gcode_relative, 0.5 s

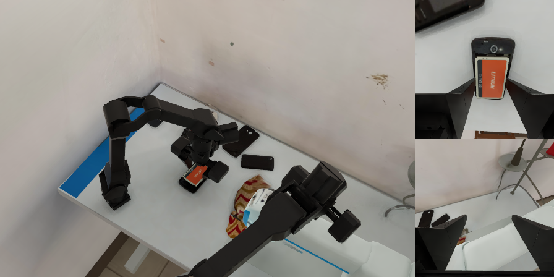R 352 -240 285, 75 -4 -66, -3 -100 2, 86. L 246 138 28, -12 4 -99, 24 -97 -7, 52. Camera -138 -379 1133, 37 44 -82, 77 -63 0

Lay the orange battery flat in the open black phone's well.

T2 G91 G1 X4.2 Y-1.7 Z-1.7 A-1.9 B-0.7 C0.0 S48.1
